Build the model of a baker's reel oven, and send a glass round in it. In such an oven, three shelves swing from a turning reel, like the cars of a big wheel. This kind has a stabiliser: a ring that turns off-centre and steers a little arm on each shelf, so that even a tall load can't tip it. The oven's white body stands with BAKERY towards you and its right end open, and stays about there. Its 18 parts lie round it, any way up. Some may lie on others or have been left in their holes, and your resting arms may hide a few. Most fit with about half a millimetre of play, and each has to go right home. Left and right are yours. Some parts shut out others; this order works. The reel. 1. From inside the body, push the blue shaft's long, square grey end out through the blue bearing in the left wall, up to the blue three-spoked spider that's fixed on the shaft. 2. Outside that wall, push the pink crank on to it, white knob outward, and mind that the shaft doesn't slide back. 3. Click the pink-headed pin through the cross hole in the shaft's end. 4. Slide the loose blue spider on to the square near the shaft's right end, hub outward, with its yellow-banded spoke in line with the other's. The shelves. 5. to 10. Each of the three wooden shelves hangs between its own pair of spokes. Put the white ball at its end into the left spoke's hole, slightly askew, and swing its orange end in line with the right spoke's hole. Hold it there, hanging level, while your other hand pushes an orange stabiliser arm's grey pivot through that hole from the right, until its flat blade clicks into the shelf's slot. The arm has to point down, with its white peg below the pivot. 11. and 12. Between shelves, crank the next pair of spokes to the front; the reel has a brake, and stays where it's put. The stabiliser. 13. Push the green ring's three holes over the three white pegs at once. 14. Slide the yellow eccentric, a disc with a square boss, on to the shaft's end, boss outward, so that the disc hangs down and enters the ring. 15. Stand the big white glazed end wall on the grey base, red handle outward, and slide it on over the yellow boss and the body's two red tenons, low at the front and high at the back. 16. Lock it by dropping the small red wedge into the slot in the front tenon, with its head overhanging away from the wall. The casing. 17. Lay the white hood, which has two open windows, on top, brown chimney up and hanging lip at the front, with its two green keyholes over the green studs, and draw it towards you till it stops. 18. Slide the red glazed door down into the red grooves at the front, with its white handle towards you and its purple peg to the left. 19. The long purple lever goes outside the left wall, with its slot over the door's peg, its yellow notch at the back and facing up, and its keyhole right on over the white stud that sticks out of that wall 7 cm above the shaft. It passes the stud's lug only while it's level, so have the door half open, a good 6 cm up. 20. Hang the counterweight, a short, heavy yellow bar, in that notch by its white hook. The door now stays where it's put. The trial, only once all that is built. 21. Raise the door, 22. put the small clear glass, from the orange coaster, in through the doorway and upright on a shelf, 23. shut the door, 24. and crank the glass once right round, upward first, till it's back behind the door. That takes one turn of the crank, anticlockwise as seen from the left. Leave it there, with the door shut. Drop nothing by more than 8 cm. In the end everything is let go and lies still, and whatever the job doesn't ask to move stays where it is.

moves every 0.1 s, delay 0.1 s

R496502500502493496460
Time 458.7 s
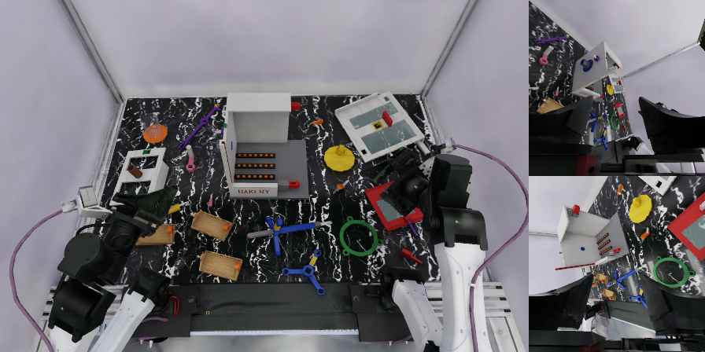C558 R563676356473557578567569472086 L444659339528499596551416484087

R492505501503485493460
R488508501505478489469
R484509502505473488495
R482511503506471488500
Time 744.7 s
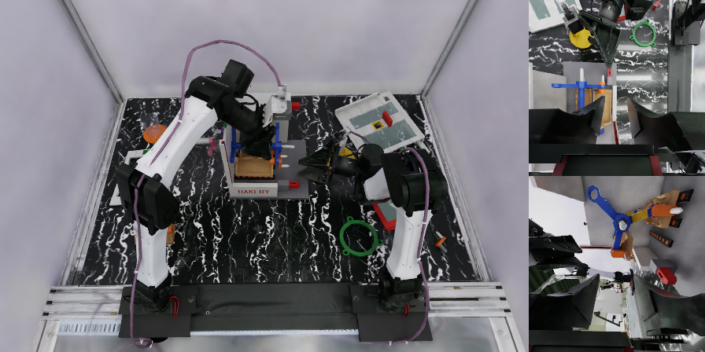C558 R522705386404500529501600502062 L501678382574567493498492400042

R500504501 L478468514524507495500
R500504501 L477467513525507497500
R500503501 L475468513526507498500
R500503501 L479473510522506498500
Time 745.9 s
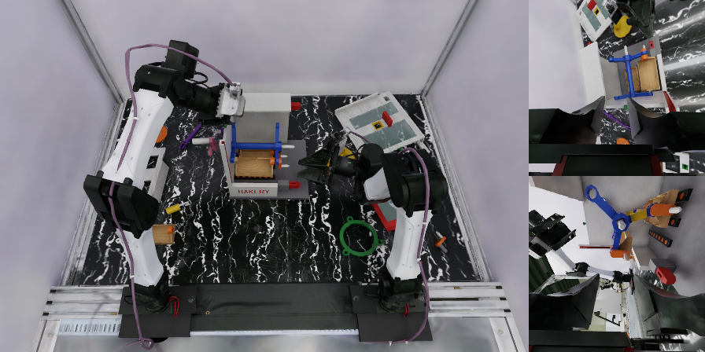C558 R522706386404501529501600502062 L477665399574564519481547414042

L458506503508502510500
L456513500502499507500
L456520497496496505500
L457527494490494503500
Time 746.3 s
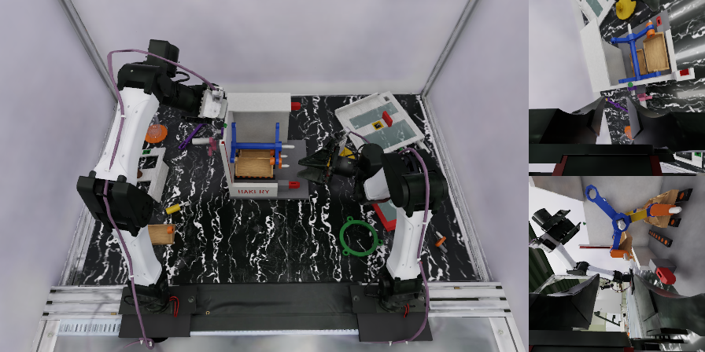C558 R522706386404501529501600502062 L466666403570567524478552418042

L459530490486493500500
L463532488484493497500
L468535486482493496500
L480529486484496495500
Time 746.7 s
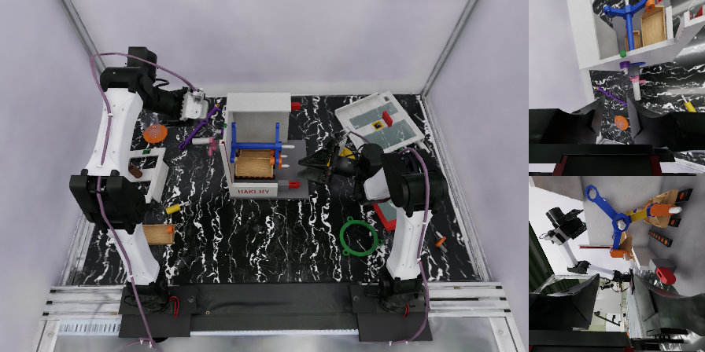C558 R522706386404501529501600502062 L452673404567570525485545412042

L485526486485497495500
L489523485487497495500
L489522484487497495500
L489521485488497495500
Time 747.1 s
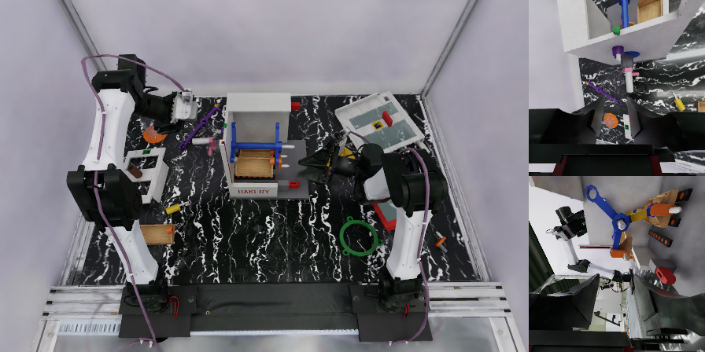C558 R522706386404501529501600502062 L445679403568570522491537408042

L492517486489498495500
L495516486490498495500
L497516486490499496500
L497516486490499496500
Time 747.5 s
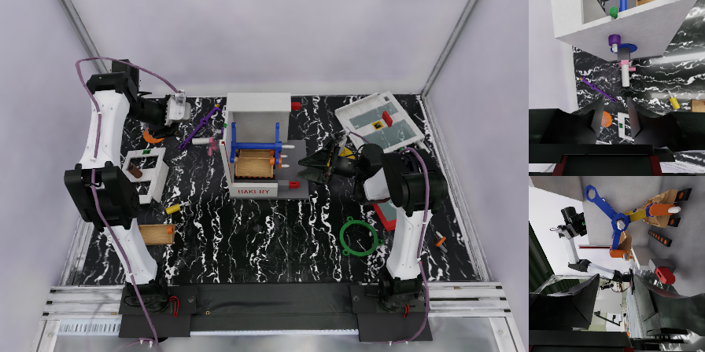C558 R522706386404501529501600502062 L441682402569570521495533406042

L496514487491498496500
L496514487491498496500
L498513487491499496500
L501510488492500496500
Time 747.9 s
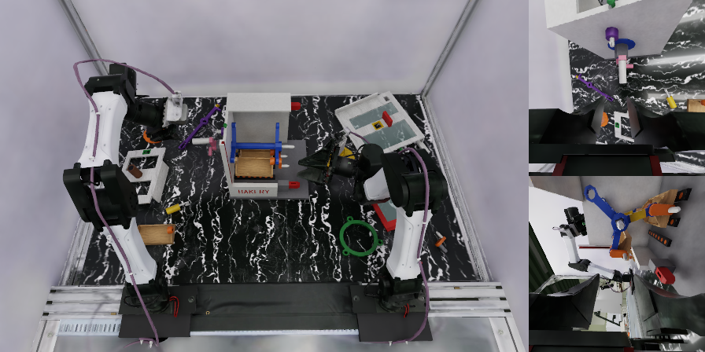C558 R522706386404501529501600502062 L439684402569570520497530405042

L503508488493500496500
L504507488493500496500
L503506488494500497500
L503506488494500497500
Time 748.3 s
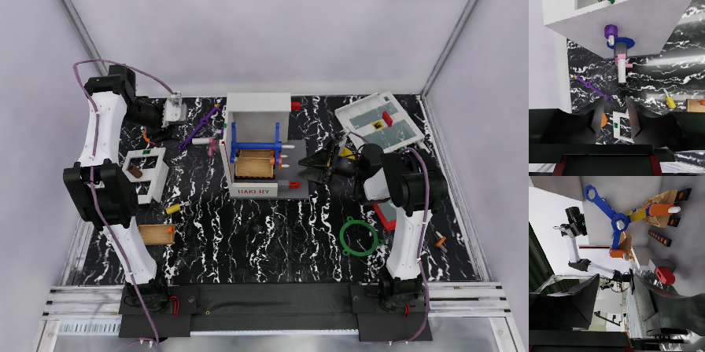C558 R522706386404501529501600502062 L439685402569569519497529404042

L503505490495500497500
L502503492496500498500
L501500496
L501499498
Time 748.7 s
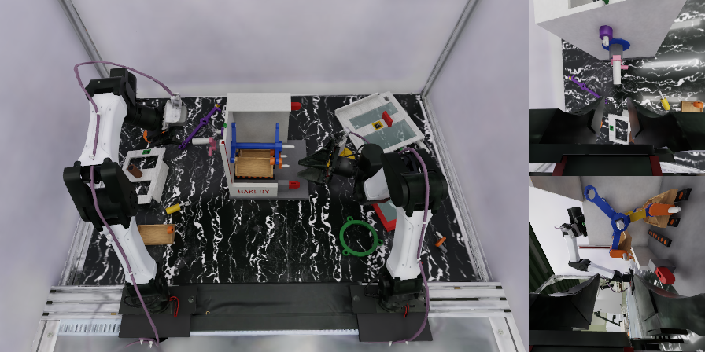C558 R522706386404501529501600502062 L439687400571569516498525403042

hold
hold
hold
L508506507502499501500
L514512511503498501500
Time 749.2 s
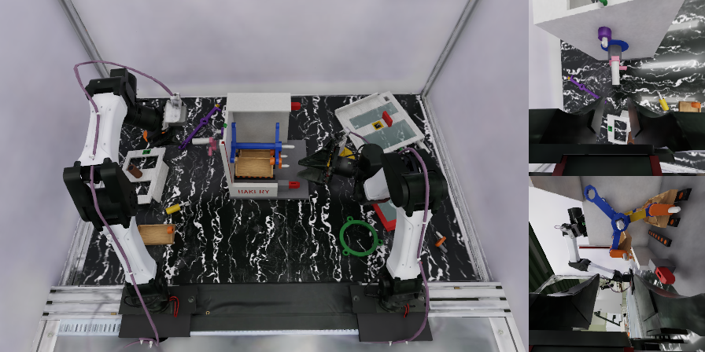C558 R522706386404501529501600502062 L440687399571568516498524403042

L517515514504498501500
L519510514505499501500
L518503513506499502500
L515500510506499502500
